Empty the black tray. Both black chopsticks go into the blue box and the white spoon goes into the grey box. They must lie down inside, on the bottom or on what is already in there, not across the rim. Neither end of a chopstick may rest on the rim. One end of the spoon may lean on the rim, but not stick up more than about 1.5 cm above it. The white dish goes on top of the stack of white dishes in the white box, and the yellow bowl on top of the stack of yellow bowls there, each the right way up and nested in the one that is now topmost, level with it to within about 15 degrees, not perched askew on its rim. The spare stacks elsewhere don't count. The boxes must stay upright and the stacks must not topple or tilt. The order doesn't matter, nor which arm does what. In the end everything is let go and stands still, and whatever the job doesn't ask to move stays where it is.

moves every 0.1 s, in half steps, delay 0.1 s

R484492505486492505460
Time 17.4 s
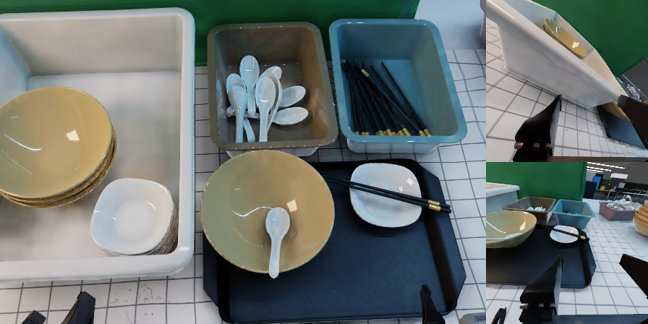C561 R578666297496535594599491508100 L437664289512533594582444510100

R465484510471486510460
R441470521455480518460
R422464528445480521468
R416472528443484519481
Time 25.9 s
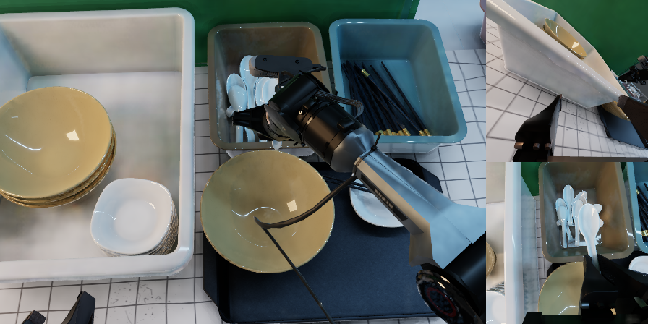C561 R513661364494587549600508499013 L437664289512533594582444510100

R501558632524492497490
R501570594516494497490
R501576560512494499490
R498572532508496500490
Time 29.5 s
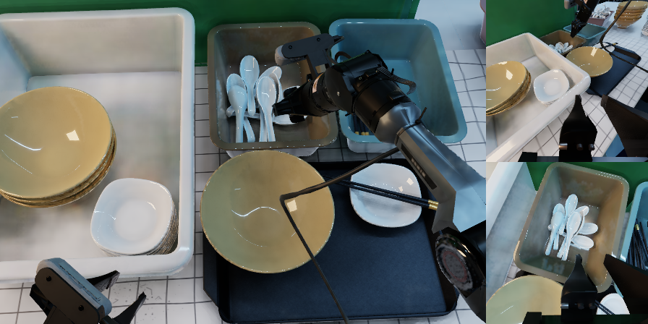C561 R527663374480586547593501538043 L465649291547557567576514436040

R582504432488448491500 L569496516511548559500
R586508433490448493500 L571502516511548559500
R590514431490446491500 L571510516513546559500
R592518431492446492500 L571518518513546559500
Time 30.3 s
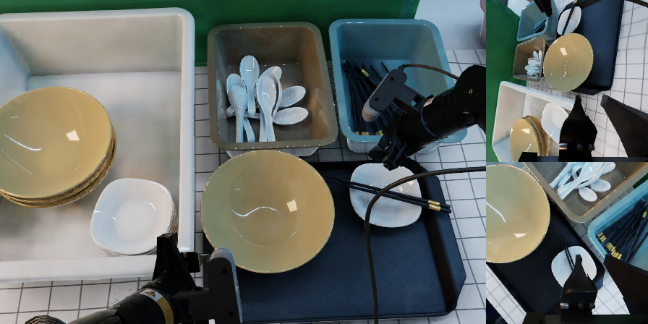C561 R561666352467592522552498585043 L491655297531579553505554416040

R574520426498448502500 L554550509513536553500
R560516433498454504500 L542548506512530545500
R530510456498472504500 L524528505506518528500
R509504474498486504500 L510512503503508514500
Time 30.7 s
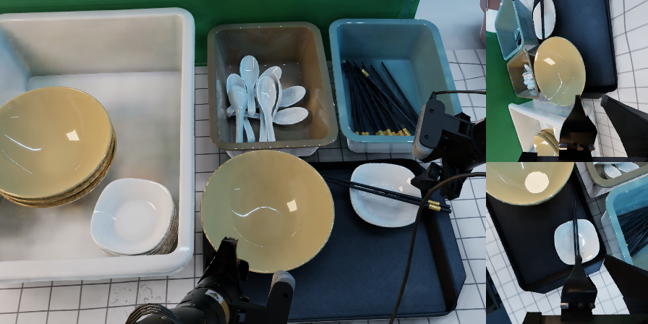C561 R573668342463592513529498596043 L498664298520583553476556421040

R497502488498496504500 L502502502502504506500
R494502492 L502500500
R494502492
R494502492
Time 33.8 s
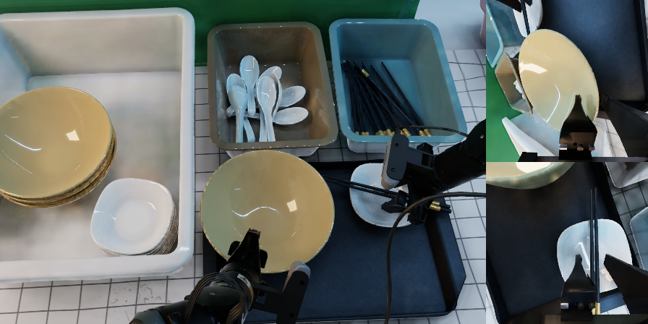C561 R564688342461592511528500596043 L503680308517583553472556422040

R498504502
hold
hold
hold
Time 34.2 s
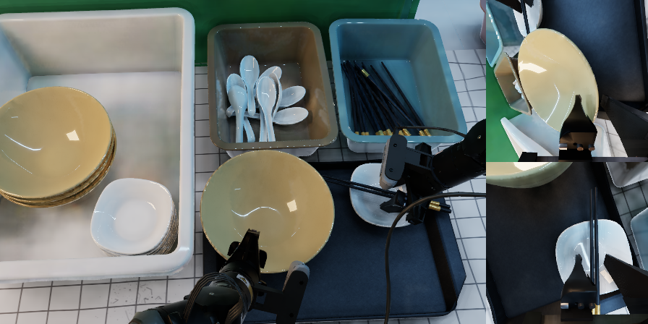C561 R563688342462592511528500596043 L503680308517583553473556422040

hold
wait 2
R500500500500500502460 L500500502500498500461
R500500500500500502460 L500500500500498500461
R500500500500500502472 L500500500500500500477
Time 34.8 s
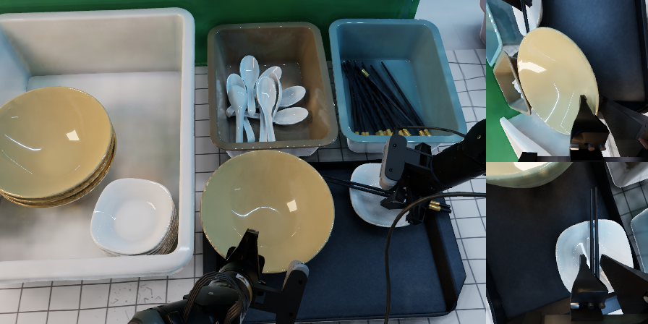C561 R563688342461591511528500596012 L502680308517583553474556421006

R500500500500500500490 L500500500500500500495
R498500500498500500490 L500500500500500502495
R500500500498502500490 L500500500500500502495
R500484500 L508482492
R502466502 L517464485500500500495
R506432506 L521420485
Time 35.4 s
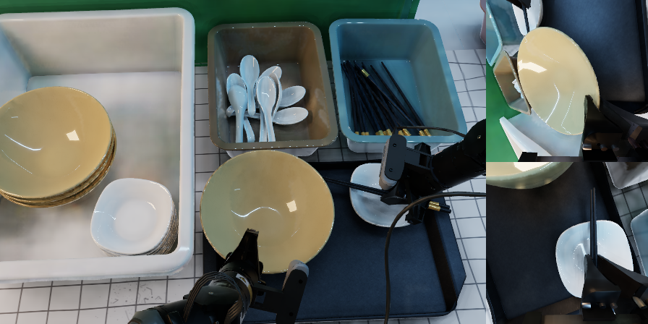C561 R563688342461591511528500596011 L502680308517583553474555421006

R509404513 L523378487
R511390513 L519352491502504496495
R516392509 L513348491502504494495
R516426501 L509408490502504494495
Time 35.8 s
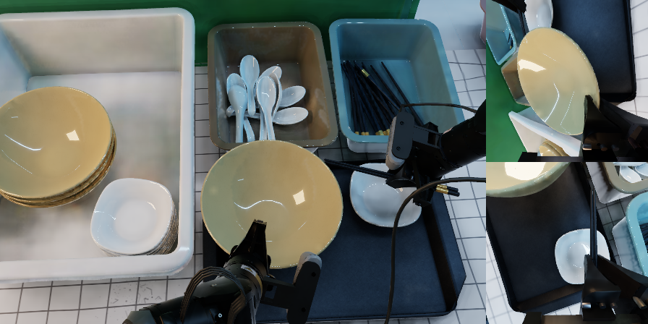C561 R563673345460591511527500596011 L504663306514584552474553420006

R512460497 L506466492502504496495
R510482497 L508492496502504496495
R508488498 L510490497504504496495
R508488498 L514482499504504494495
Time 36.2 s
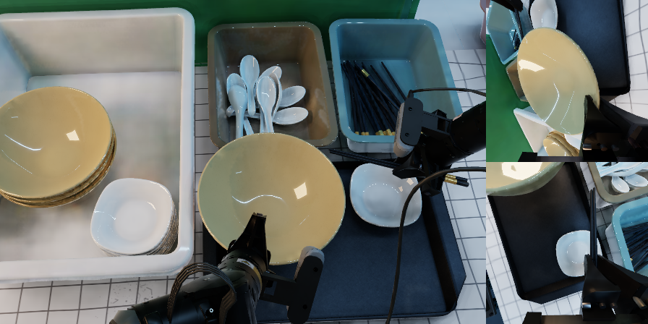C561 R564669345460591510527501596011 L503661305513585551474552419006

R508488498 L516478501504504492495
R508488498 L516478503504504492495
R508490498 L516478503506504492495
R508488500 L516478503506504492495
R508488498 L516478501504504492495
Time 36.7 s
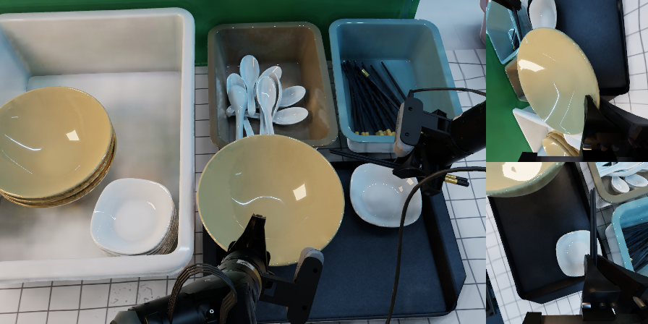C561 R564669345460591510527501596011 L503661305513585551474552419006

R508488498 L516478503504506492495
R508490498 L516478503506506492495
R508490498 L516476503506506494495
R508490498 L514476503504504494495
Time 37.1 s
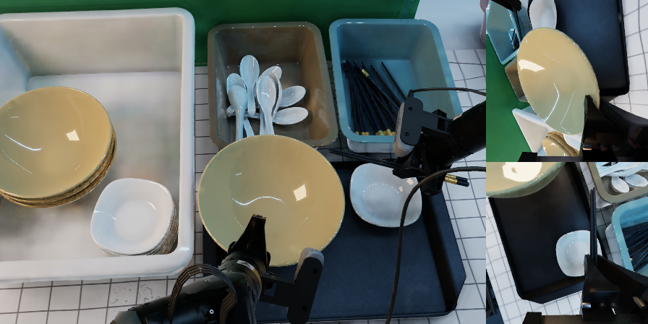C561 R564669345460591510527501596011 L503662305514585550474552419006

R508488498 L514476503506504494495
R508488498 L514476503506504494495
R508490500 L514476503506504494495
R506490500 L514476503506504494495
R506490500 L516476503504504494495
R507484522500514498490 L509442517510506495495
R509476547500528498490 L502406530516506495495
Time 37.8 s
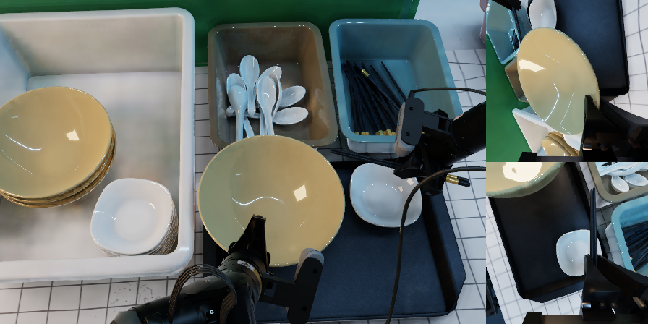C561 R564669346461591511528501596011 L504661305514585551474552419006

R512470575500544498490 L475376551520500495495
R511472591498554500490 L449356563520492495495
R511476601500560500490 L412370571516480495495
R510478603500562502490 L390388572512472495495
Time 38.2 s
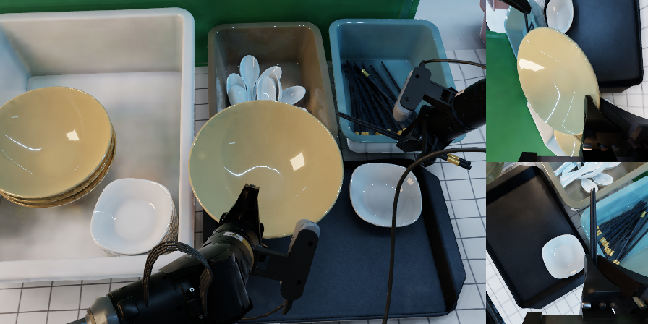C561 R567664358465592520550500587011 L499647312513581557475558423006

R512482603502562502490 L374420567508464494495
R514486607506564502490 L366438563504460494495
R516492607508564502490 L361460553502456494495
R516494607510564503490 L359472548502454492495
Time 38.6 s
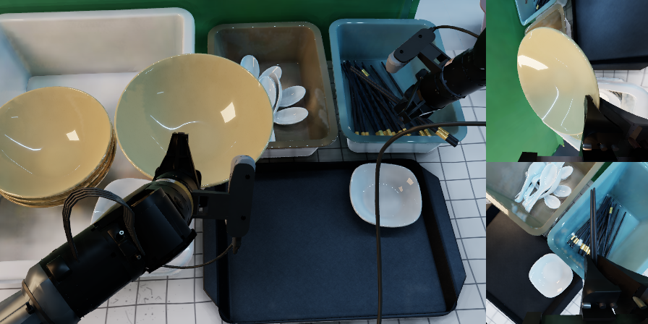C561 R568663375473592530576501565011 L478639324499581559492559419006

R519500601512564505490 L358486540502454492495
R519504597514564505490 L356500536502454492495
R518512583512562505490 L362514535502456492495
R514516573510560507490 L368522537504460492495
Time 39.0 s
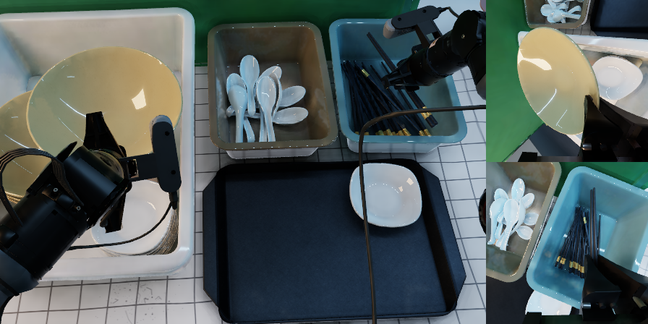C561 R571665390485590541594500535011 L452641330483583553518555418006

R511524547504552504490 L386534540508470494495
R509530527498546504490 L399548545508478496495
R507546512494532500490 L436556539508488498495
R506562506490522499490 L464556532508496498495
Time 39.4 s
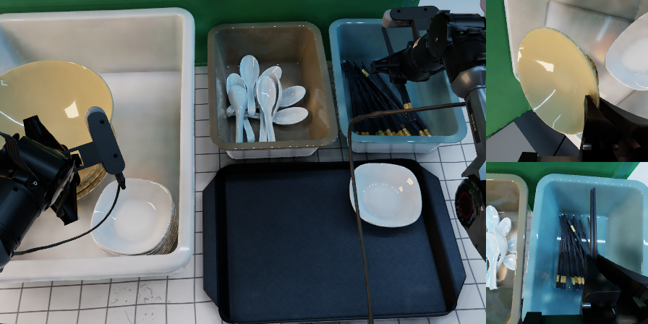C561 R573672397495590543600502507011 L431651334474585547535553423006

R504572504492510498490 L489544523510500499495
R502574506 L501532522512502499495
R500560508 L503520522514504499495
R499550510 L503512520514504499495
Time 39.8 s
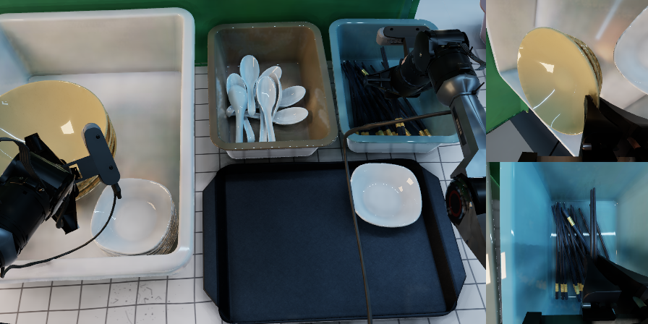C561 R573684396498593538600501501011 L428663335474585545537552423006

R499524510 L503498520512504499495
R500506508 L503488516510502499495
R500496508 L503486512506502500495
R500494506 L503488512506502500495
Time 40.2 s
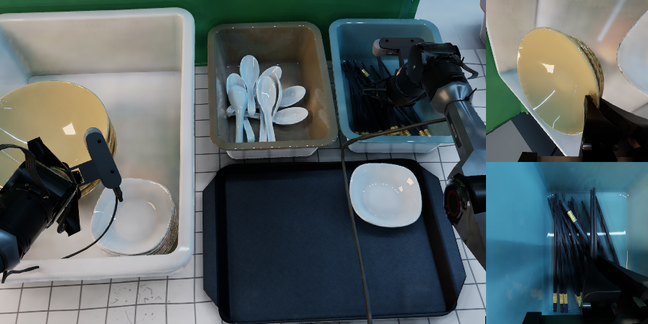C561 R573690397498593538600501501011 L428665336474584548537554425006

R500492506 L503488512506502500495
R500492506 L503486512506502500495
R502492506 L503486512506502500495
R500492506 L503486512506504500495
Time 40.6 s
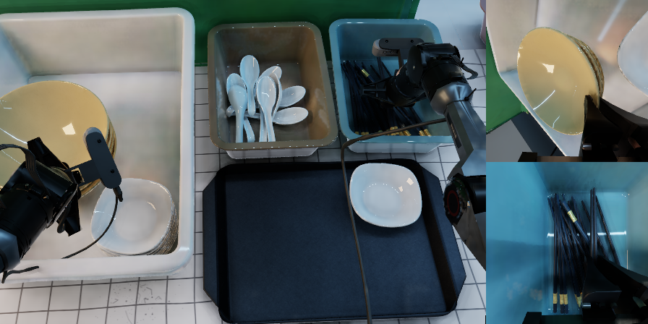C561 R573690397498593538600501501011 L428665336474584548537554425006

R500492506 L503486512506504500495
R502492506 L503486512506504500495
R502490506 L503486512506504500495
R500490506 L503486512506504500495
R500490506 L503488510506502500495
R502490506 L503488510
R502492506 L504488508
R502490506 L504490506
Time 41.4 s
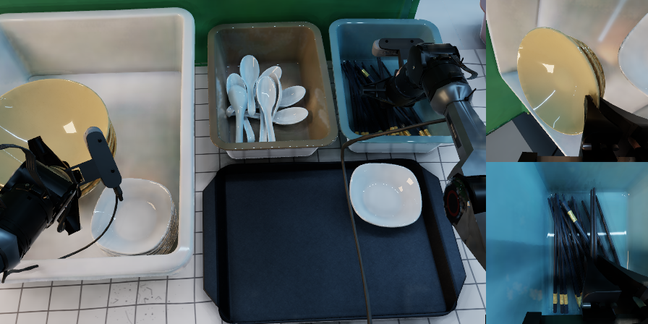C561 R573690397498593538600501501011 L428665337474584548537555425006

R502490506 L504488506
R500490506 L502488506
R500490506 L502490506
R502492506 L504490506
R502490506 L504488506
R502490506 L504488506
R500490506 L504488506
R502492506 L504488506
R502492506504502498524 L504488506504500498516
R500490506504502498524 L502490506504500498516
R500490506504502498518 L502492504502500500511
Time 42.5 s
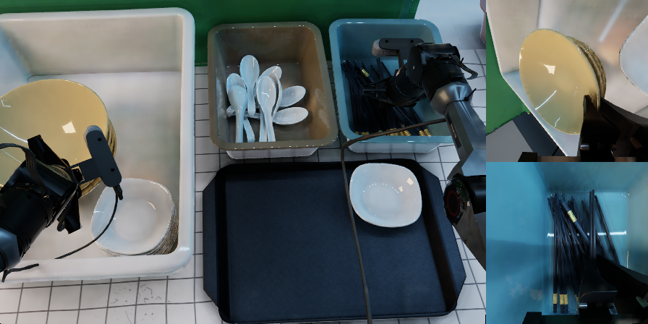C561 R573690397499593538600501501032 L428664338475583550536556426020

R500490506
R500490506 L498502494
R500490506 L498504492
R502490506 L498506492
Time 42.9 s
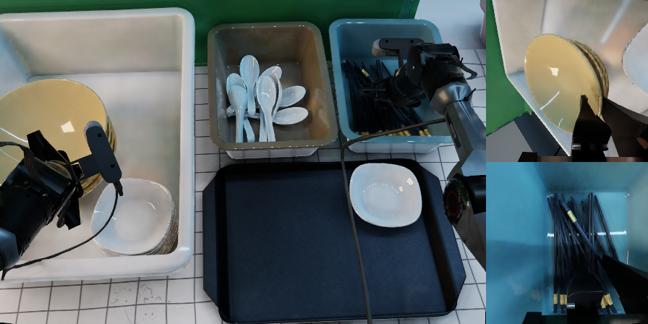C561 R573690397499593538600501500034 L428663339475582551536557426021

R502476502 L503486480
R502462498 L508466466
R505438486 L522452457498496496500
R509418474 L537450452497492490500
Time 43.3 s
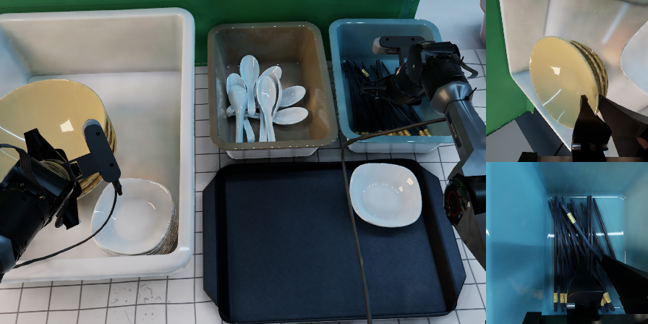C561 R573687397499592539600501500034 L429657337474581553536559428021

R514408455502498500500 L575454454498480470500
R519408441502498500500 L605460452498470454500
R524416429502498500500 L629472451497462442500
R526418425504498502500 L639480451493460436500
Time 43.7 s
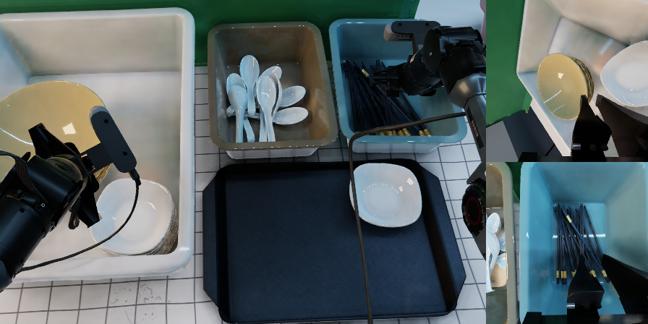C561 R574673390499591541600500501034 L442648333483582555551555434021

R526420423506498502500 L644494458490460433500
R524420427510496503500 L646504462486462433500
R524422431514496501500 L650520468481464437500
R522424433516496501500 L652530472479464439500
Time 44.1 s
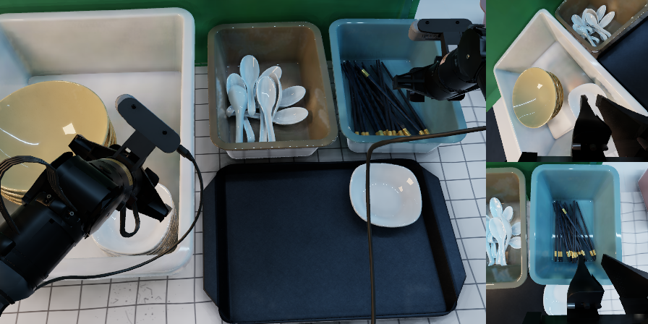C561 R578659378498590544600501502034 L466643329503583555579531448021

R519436445516498499500 L653540478479464441500
R516446455514498499500 L653544484479464441500
R510466472510498501500 L653552488477464441500
R507484488 L651556490477464441500
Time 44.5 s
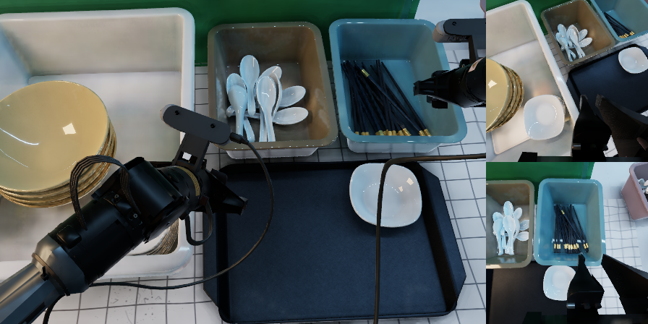C561 R580648368498586551600500503034 L490646328521583552593499464021

R504494498 L649564494477464443500
L646570496477464443500
L640578496475466443500
L634584497475468445500
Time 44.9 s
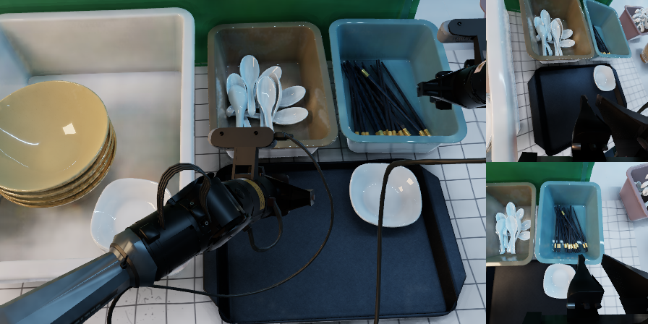C561 R581647368498586552600501503034 L518657328540577550591461487021

L612578496477474453500
L595572493480478459500
L554550493485488475500
L527532491491494489500
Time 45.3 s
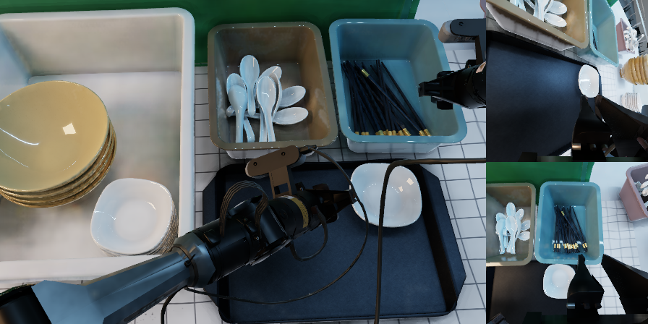C561 R581647368497585552600501504034 L534667329552570550579439504021

L506520492
L501518490494498502500
L499520488494500504500
L499522488494500504500
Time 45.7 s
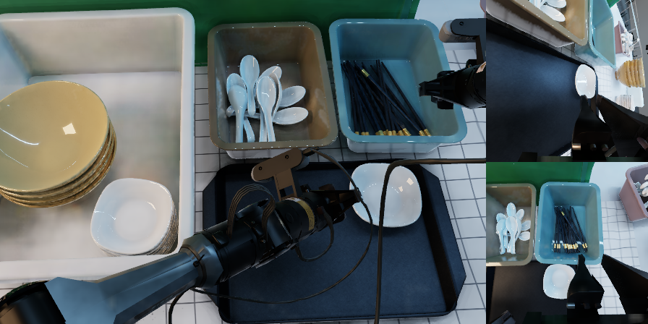C561 R581647368497585552600501504034 L535666329553569550577437505021

L499522488496500506500
L499522488496500506500
L499522488496500506500
L497522488494502506500
